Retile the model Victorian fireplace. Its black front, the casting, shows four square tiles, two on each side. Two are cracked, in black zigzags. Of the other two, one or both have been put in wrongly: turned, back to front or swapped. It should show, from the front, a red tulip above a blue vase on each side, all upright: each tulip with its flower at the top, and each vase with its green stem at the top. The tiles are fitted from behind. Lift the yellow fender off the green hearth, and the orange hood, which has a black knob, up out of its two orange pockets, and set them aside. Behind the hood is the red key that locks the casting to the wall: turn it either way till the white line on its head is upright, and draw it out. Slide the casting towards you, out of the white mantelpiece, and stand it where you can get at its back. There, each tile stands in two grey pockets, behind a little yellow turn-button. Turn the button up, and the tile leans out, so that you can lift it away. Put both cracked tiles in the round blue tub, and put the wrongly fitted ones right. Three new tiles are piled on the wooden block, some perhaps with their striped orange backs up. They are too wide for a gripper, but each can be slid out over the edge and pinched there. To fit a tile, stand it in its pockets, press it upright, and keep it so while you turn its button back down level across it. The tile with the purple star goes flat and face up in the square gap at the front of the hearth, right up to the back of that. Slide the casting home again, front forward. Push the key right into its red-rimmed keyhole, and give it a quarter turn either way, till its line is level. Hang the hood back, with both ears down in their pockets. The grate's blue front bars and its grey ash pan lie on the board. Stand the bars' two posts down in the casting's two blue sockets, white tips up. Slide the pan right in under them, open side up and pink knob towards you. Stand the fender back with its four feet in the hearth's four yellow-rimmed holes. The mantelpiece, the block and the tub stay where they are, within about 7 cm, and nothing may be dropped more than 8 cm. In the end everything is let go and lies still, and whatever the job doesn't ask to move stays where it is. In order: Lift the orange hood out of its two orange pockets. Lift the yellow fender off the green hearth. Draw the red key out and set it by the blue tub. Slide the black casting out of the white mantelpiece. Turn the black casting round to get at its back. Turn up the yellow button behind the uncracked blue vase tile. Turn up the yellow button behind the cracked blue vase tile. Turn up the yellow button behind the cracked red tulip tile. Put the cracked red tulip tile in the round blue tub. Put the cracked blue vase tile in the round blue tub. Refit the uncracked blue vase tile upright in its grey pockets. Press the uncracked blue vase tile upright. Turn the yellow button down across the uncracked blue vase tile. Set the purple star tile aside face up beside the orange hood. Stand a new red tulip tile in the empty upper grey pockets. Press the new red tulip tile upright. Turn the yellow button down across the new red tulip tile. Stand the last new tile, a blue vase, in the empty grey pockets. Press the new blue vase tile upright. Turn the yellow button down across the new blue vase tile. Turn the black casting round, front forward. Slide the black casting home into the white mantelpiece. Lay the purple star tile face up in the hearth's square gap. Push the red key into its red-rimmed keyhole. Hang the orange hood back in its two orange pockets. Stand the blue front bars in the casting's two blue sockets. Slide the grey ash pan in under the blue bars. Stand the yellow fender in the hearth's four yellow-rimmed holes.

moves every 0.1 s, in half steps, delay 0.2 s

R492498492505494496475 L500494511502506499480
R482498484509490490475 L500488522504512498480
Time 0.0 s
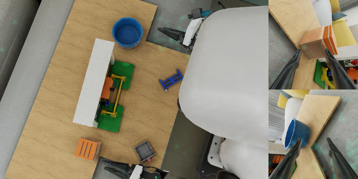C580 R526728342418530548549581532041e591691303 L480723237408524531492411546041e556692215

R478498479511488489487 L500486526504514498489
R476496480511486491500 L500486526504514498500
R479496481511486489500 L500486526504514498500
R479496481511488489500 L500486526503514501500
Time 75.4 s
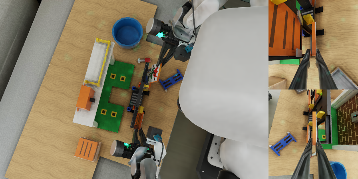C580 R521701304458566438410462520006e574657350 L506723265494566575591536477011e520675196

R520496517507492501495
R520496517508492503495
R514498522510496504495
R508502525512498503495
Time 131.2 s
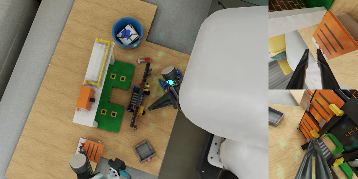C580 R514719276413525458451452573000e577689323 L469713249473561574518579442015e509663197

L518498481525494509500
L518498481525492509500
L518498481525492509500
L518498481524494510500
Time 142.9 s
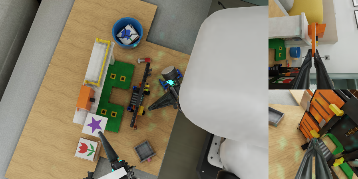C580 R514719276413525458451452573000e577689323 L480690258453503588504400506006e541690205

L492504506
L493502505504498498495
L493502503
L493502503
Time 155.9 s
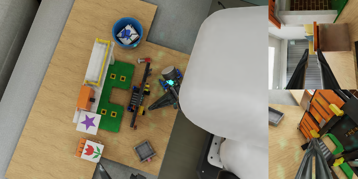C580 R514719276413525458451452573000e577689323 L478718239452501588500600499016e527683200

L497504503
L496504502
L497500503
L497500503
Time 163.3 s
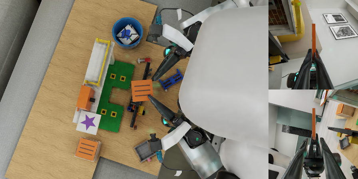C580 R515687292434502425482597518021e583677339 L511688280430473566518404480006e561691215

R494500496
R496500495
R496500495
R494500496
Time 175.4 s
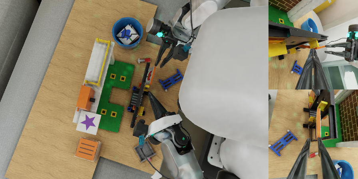C580 R521706305457565438410464525012e575662349 L513703285461526588536416540000e545691208

R497512488
R493506494
R487506495
R482502499 L499502507
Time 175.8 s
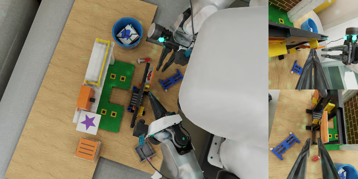C580 R521708302457565438410465525012e574663348 L513703285461526588536416540000e545691208

R484498503 L497504512
R489498500 L496500510
R489498500 L498500510
R487498501 L498502512
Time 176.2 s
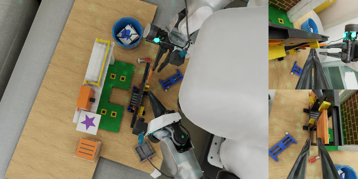C580 R519709302457566438410465525012e572665347 L512704287461526588536416541000e545692209

R487496501 L498502512
R494498500 L500500511
Re493492503 L502500510
Re493490503 L502500510
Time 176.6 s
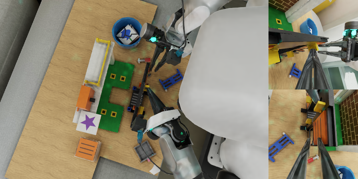C580 R517709303457566438410465525012e571665347 L512704288461525588537416540000e544692211

L501500508
L501502508
L500502506
L502500506
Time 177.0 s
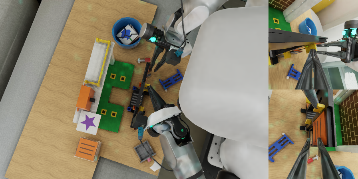C580 R516709303457566438410465525012e570664347 L512704291461525588537416540000e544693213

L502500506
L500502506
L500502506
hold
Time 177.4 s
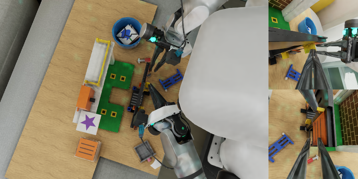C580 R516709303457565438410465525012e570664347 L513704292461525588537416540000e544693214

L501502502
L502504504
L502504504
L502504504
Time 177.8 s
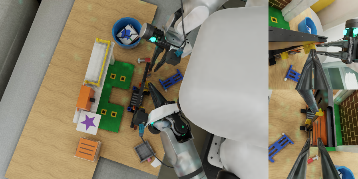C580 R516709303457565438410465525012e570664347 L513705292461526588536416541000e544693215

L500504504
L500504506
L502504504
hold
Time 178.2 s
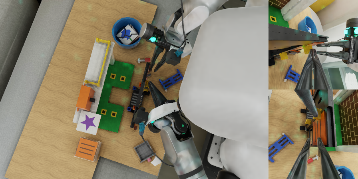C580 R516709303457565438410465525012e570664347 L513706293460525588537416540000e544693215

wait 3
R502498499 L504498490497502499517
L509492481498502501517
R502498499 L507488475496502510513
R503498501 L502490473493504518500
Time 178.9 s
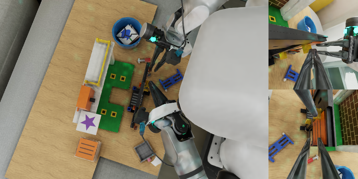C580 R516708303457565438410465525012e570664347 L514705293461525589537416540008e544693214

L496484476494508526500
R503500501 L494484476492510532500
L495482478492510534500
R502498499 L495482478494510533500
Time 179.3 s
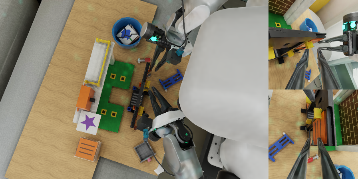C580 R517708303457565438410465525012e570663348 L514703287461524589551425543016e543691208

R504498498 L494480476492510534500
R504498500 L493480479492510534500
L493482479492512534500
L492484477492512534500
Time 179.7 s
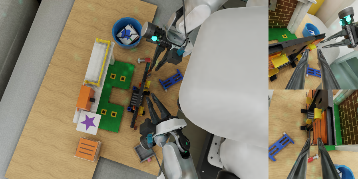C580 R517708303457565438410465525012e571663348 L513699283462520590571443542016e539689202

R504500500 L490486476491512534500
R504500500 L489486479491512534500
R503498501 L485488480491514534500
L482490479491516534500
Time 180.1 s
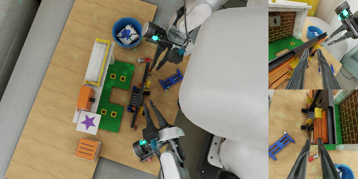C580 R518708303457566438410465525012e571663348 L511697278466517592586466538016e535684197

R502500499 L481492480491514534500
R504500498 L479496481488514533500
R504498500 L477496482488514533500
L477496482490514533500
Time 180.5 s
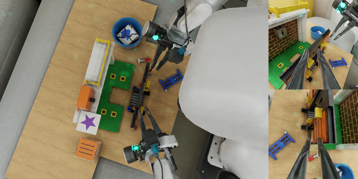C580 R518707303457565438410465525012e572662348 L508696274472517595595491530016e530680193

R503498501 L478498483489516531500
L476500484488516529500
R502500499 L474500485490514528500
R504500498 L474500485491514530500
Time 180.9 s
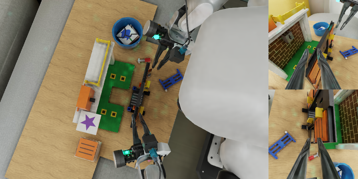C580 R518707304457566438410465525012e572662348 L504696270479520596597515518016e526675191

R504498500e497490503 L474502485488514529500
Re497490503 L475502487488514527500
R501498502 L477502486489516526500
R503498501 L477502486489516526500
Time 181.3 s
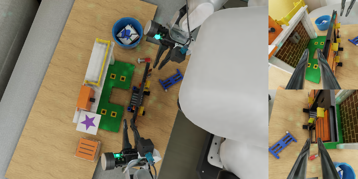C580 R519707304457566438410465526012e572661349 L499697267485524596593536505016e523672190

L476504489489514524500
R502498499 L476506489489512524500
R502498499 L476506489488512523500
R501498502 L476506489487512521500
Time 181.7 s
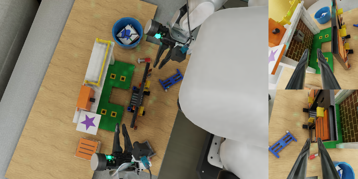C580 R519706304457566438410465525012e572660349 L494698264491530595584553491016e520670191

R501498502 L476506490487512521500
R503498501 L476508490487512521500
R503496501 L475508493488510518500
L475508493488510518500
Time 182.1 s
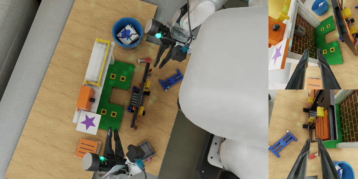C580 R520706304457566438410465526012e572660349 L490700262493538592575563480016e518669192

L478508494488510518500
R500498500 L476508495487510516500
R501496502 L476508495487510514500
L476508495488508514500
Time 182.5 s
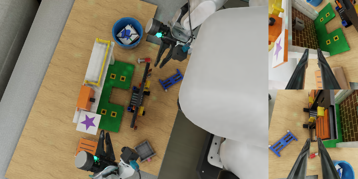C580 R520706305457566438410465526012e573660349 L484703260494547588563570467016e515668194

R501498502 L477510497488508514500
L475512498486506513500
R501498502 L475512498488506512500
R503496501 L478510499488508512500
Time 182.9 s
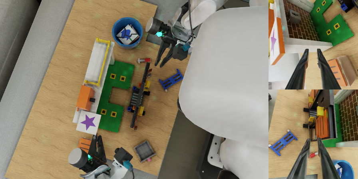C580 R520706305457566438410465526012e573659349 L479705258494554584554572457016e512667196

L478510499488506512500
R501498502 L477510497488506512500
L477512497488508512500
R501498502 L476510499488506514500
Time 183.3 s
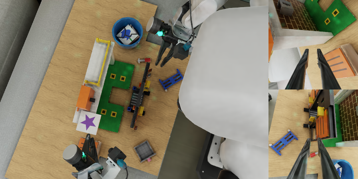C580 R521705305457565438410465525012e574659350 L474709257493563577545571446016e509667200

L486504502494504507500
L490504502496504506500
R500498500 L485506500492504508500
L485506500491504508500
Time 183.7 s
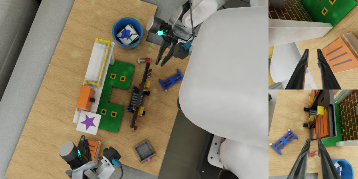C580 R521705306457566438410465526012e574659350 L470711256491568573539570440016e507667203

R500498500 L485506500492504508500
R501498502 L487506499494504507500
L487504501494504507500
L490502502496504506500
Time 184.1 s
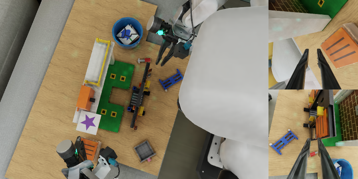C580 R521705306457565438410465525012e574658350 L466713255489572568533568434016e506667206

L493502503497504503500
R500498500 L492504501495502504500
L492502501496502506500
L492502501498502505500
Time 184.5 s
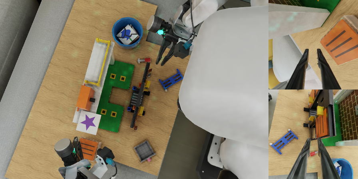C580 R521704306457565438410465525012e574658350 L464714255488575565529566430016e505666208

L494502500497502503500
R501500502 L494502502497504503500
L494502502
L496500502499502503500
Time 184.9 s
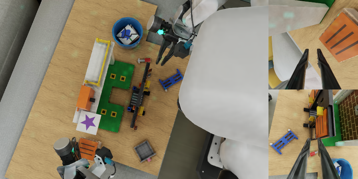C580 R521704306457565438410465525012e574658350 L463715255486576563526565428016e504666210

L496500502497502503500
L494502502
L494502502499502503500
R500498500 L496500502497502503500
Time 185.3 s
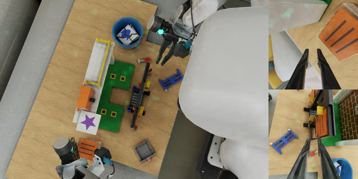C580 R521704306457565438410465525012e574658350 L462715254486577562524564427016e504666211

L496500502
L494502502498502501500
L494502502497502503500
L497500503
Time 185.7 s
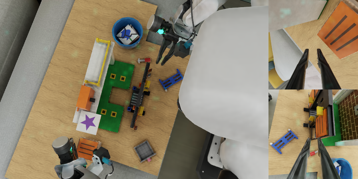C580 R521704306457565438410465525012e574658350 L460716254485578560523562425016e504666212

R501500502 L499500503499502503500
hold
hold
hold
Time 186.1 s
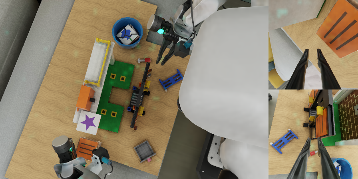C580 R521704306457565438410465525012e574658350 L460717254484579559521561424016e503666214

hold
L499508503
L501518502
L506514500
L510506498
L515502494
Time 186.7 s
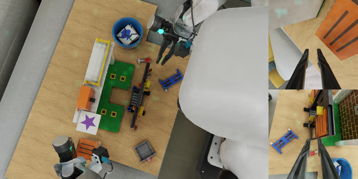C580 R521704306457565438410465525012e574658350 L460718255483579560520562424016e503667215

L520500491
L522500491
L523500492
L516500496
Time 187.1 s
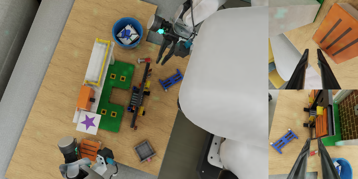C580 R521704306457565438410465525012e574658350 L463719254484579559520562424016e504667211

L509500496
L501490497504498500500
L497480497507498501500
L504486490515496505500
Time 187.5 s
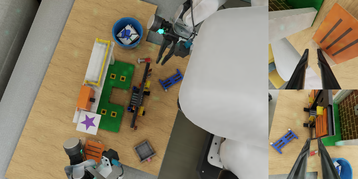C580 R521704306457565438410465525012e574658350 L466718253484578560520562424016e506667207

L515494483524494510500
L519500479525492509500
L518500481525492509500
L518498481524494510500
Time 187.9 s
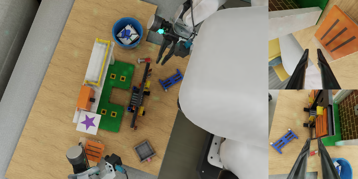C580 R521704306457565438410465525012e574658350 L467716251478569569519573434016e509667201

L517498480524494510500
L517498480525492509500
L519500479525492507500
L517500480525494507500
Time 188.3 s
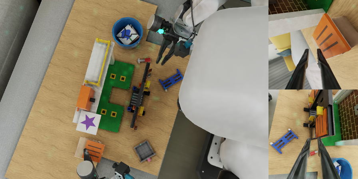C580 R521704306457565438410465525012e574658350 L471715247469553579516585450016e514669196

L518498481525494509500
L517498480524492510500
L517500478524492510500
L515500479524492510500
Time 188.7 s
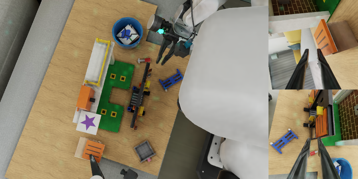C580 R521704306457565438410465525012e574658350 L475715243463534586511594468016e518671193

L516502482523494508500
L511502489515496505500
L506510493512496503500e520526511
L504514494515496505500e521536519
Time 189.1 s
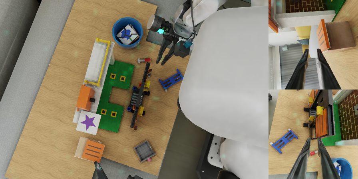C580 R521704306457565438410465525012e574658350 L478715239457517589506599484016e522674192

L505516496512496503500
L501512497510496502500
L499512498508496503500
L499512498508498503500
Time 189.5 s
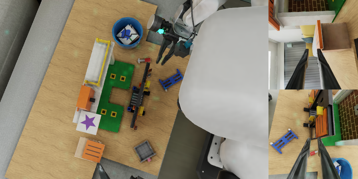C580 R521704306457565438410465525012e574658350 L479717239454508589503600493016e525679196

L501510497507498501500
L499506498
L499504503503498501500
L496502506
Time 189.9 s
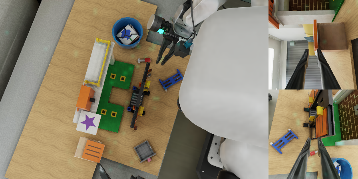C580 R521704306457565438410465525012e574658350 L479720238453503588501600498016e526684201

L496502506
L496500506503500501500
L496500506
L495500504
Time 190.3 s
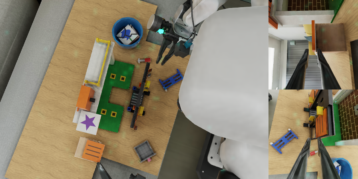C580 R521704306457565438410465525012e574658350 L478720239453502588501600499016e526685203

L495500504
L496498506e505508513
L496498506e507510512
L497500503
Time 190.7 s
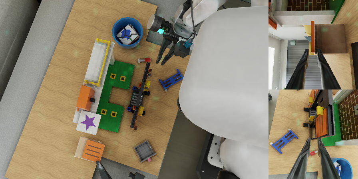C580 R521704306457565438410465525012e574658350 L477721241453501588501600499016e526685205

L497500503
L495498504
L496500506
L496500506
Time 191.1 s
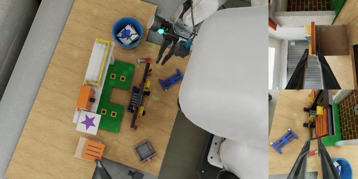C580 R521704306457565438410465525012e574658350 L477721241453501588500600500016e526686207

L497500503
hold
hold
hold
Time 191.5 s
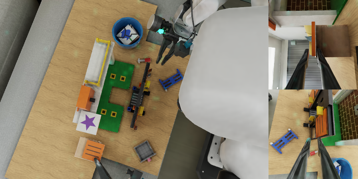C580 R521704306457565438410465525012e574658350 L476720242453500588500600500016e526686208

hold
R499498498499500503506 L501500502500500500483
R500496496500500506506 L500500500500500500483
R500494496501500508500 L500500500500500500494
R501494497501498508500 L500500500500500500495
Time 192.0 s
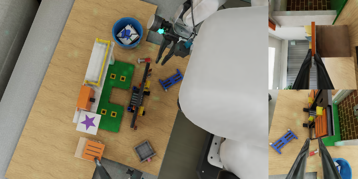C580 R521704306456565438410464525016e575658350 L476720242453500588500600500006e526686208

R501494497499498509500 L502488499500500500495
R500494496499500509500 L503478497
R500494496501500508500 L507476497503498492495
R500494496501500508500 L510476502508496483495e536506483
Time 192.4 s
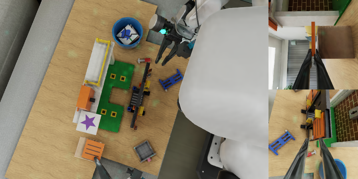C580 R521702305452562438413458524017e575657350 L476719243453500588500600500006e527687206

R501496497501500508500 L513478505511498476495e536506487
R501496497501498508500 L515480509512496473495
R500494496499498509500 L515482509512496473495
R500494496499500509500 L515482511512498471495
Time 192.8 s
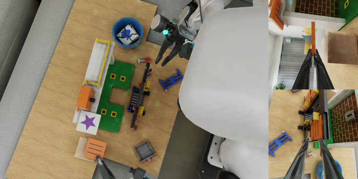C580 R521701305449560438416452523017e576657350 L479714244452502587515599507005e534687202

R500494496501500508500 L514482512512498471495
R501494497501498508500 L513480510512496471495
R501496497501498508500 L513480510512496471495
R502496495499500509500 L515480511512496473495
